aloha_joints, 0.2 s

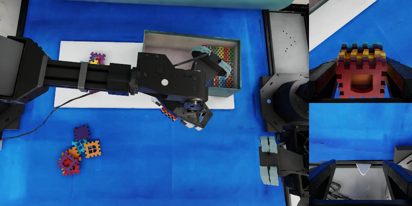R joints 51 -24 47 1 67 52, -162 -345 125, 0 -2 -100, 100 -1 0, 58. L joints -4 42 -41 0 91 -58, -39 -68 127, 0 3 -100, -59 -81 -2, 47. Camera -130 10 655, 20 -5 -98, 1 -100 6
[-0.075, 0.728, -0.718, 0.003, 1.585, -1.016, 0.76, 0.894, -0.420, 0.828, 0.017, 1.175, 0.904, 0.95]

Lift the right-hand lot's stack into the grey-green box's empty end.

[0.038, 0.739, -0.818, 0.012, 1.635, -1.204, 0.58, 0.894, -0.420, 0.828, 0.017, 1.175, 0.904, 0.94]
